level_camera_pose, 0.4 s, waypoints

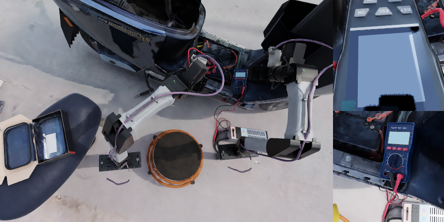R 462 701 431, 0 86 51, 100 -1 1, 84. L 163 722 423, 36 66 65, 88 -2 -47, 76. Camera 953, 5 94 33, 100 -6 0
R616675358500586551600499501084 L541681356536566565588498453076

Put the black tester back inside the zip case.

R616675358500586551600499501085 L525670347524565572595498469056
